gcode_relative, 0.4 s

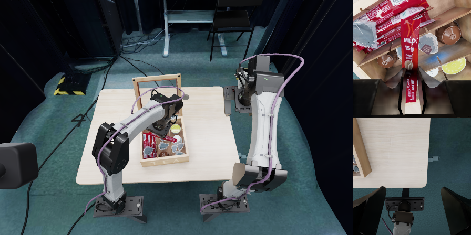R 277 -275 298, 43 -1 -90, -1 -100 1, 86. L 287 40 113, 12 31 -94, 93 -36 0, 16. Camera -133 -29 884, 56 0 -83, -3 -100 -1

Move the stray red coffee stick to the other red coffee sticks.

T1 G91 G1 X0.0 Y0.0 Z0.0 A0.0 B0.0 C0.0 S86.9
T2 G91 G1 X0.5 Y-0.6 Z0.3 A0.0 B0.0 C0.0 S9.4
